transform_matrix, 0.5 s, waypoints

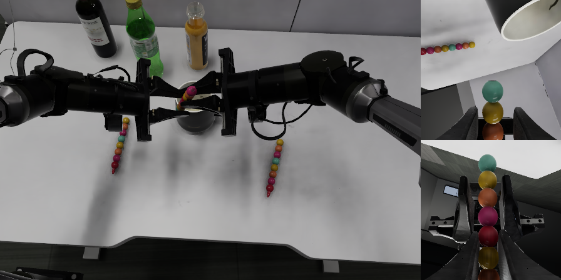R 324 58 222, 2 93 -37, -96 -9 -28, 15. L 337 80 179, 24 -84 -48, 95 10 30, 29. Camera 18 0 703, 43 3 -90, 7 -100 0
right matrix: 0.290 -0.957 0.018 0.324 -0.357 -0.091 0.930 0.058 -0.888 -0.276 -0.368 0.222; gripper: 0.015
left matrix: 0.203 0.949 0.243 0.337 0.528 0.103 -0.843 0.080 -0.825 0.299 -0.480 0.179; gripper: 0.029

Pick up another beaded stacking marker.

right matrix: 0.242 -0.970 0.022 0.334 -0.398 -0.079 0.914 0.058 -0.885 -0.230 -0.405 0.218; gripper: 0.000
left matrix: 0.320 0.933 0.166 0.308 0.645 -0.086 -0.759 0.119 -0.694 0.350 -0.629 0.160; gripper: 0.030
